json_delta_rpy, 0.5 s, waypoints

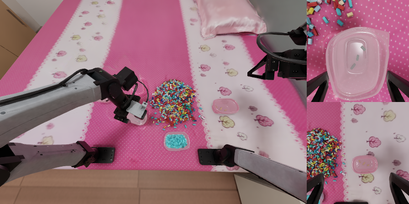R 269 -352 307, 45 0 -89, -1 -100 0, 97. L 196 119 87, -12 -22 -97, -93 37 4, 88. Camera 54 14 552, 40 1 -92, 1 -100 0

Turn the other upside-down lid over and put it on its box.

{"right": {"position": {"x": 0.0, "y": 0.0, "z": -0.2}, "rotation": {"roll": 0.1, "pitch": 0.1, "yaw": 0.1}, "grip": 1.00}, "left": {"position": {"x": -1.0, "y": 1.2, "z": -12.3}, "rotation": {"roll": 1.9, "pitch": 2.5, "yaw": 0.0}, "grip": 0.85}}
